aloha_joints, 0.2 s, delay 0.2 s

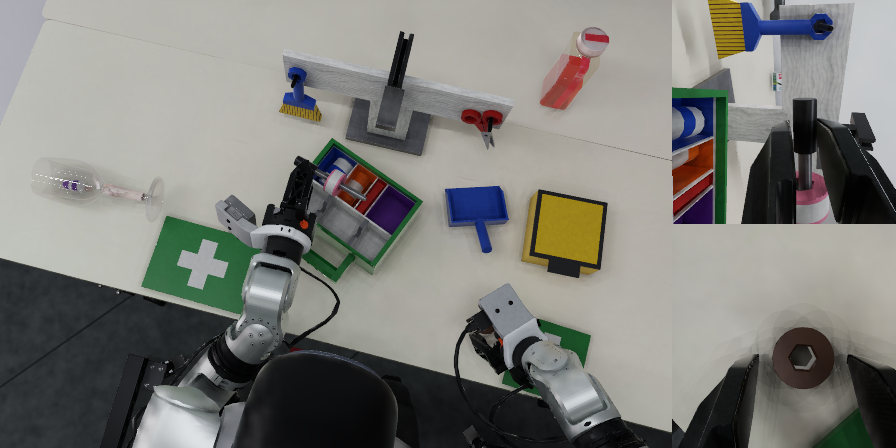R joints -13 -85 26 -29 63 40 11, 218 -189 18, 35 36 -86, 71 -71 -1, 47. L joints -16 8 -22 -35 -77 -25 54, 332 104 157, 98 2 -18, 18 1 98, 13. Camera 74 -2 940, 25 6 -97, 24 -97 0
[-0.282, 0.134, -0.381, -0.618, -1.352, -0.437, 0.943, 0.16, -0.223, -1.490, 0.446, -0.506, 1.096, 0.706, 0.196, 0.57]

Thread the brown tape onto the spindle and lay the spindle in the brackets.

[-0.282, 0.134, -0.381, -0.618, -1.352, -0.437, 0.943, 0.00, -0.264, -1.449, 0.478, -0.497, 1.066, 0.738, 0.190, 0.04]
